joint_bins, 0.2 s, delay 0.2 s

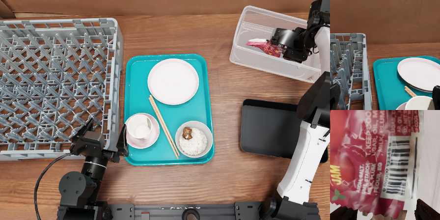R joints -17 151 137 -61 -1 -85, 552 -417 29, 30 -9 -95, 88 -36 31, 51. L joints -5 1 1 -5 7 -2, 240 207 174, 97 -22 -8, -22 -98 5, 88. Camera 65 39 788, 33 2 -94, -2 -100 -2

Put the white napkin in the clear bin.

127 114 118 127 128 127 179 128 128 128 128 128 128 255
